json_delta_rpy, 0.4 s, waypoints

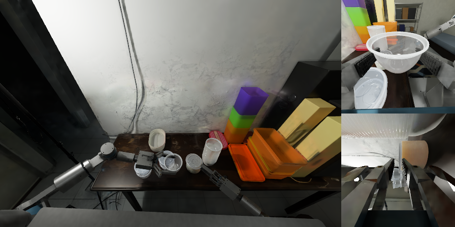R 441 -175 80, 68 73 3, 1 2 -100, 20. L 396 -2 184, 1 -96 -26, -100 -1 0, 85. Base. Camera 49 -2 813, 80 5 -60, 4 -100 -2

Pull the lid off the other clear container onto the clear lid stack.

{"right": {"position": {"x": -6.2, "y": -10.6, "z": 8.0}, "rotation": {"roll": -0.2, "pitch": -0.5, "yaw": 0.0}, "grip": 0.24}, "left": {"position": {"x": 0.2, "y": 0.1, "z": -0.1}, "rotation": {"roll": 0.0, "pitch": 0.1, "yaw": 0.0}, "grip": 0.80}, "base": {"forward": 0.0, "left": -0.1, "turn_left": 0.0}}
